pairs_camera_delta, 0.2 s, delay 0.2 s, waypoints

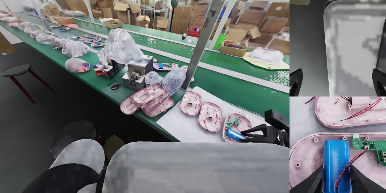R 369 151 378, -55 19 81, 60 -58 55, 33. L -139 531 684, -2 65 76, 100 4 0, 89. Base. Camera 413, 0 -69 -72

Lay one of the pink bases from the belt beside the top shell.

R: position x=+0 y=+1 z=+2 rotation rx=+0.3 ry=+0.5 rz=+0.5 grip=-11 | L: position x=+1 y=+0 z=+0 rotation rx=+0.3 ry=+0.0 rz=+0.0 | base forward=+0 left=+0 turn_left=+0.0
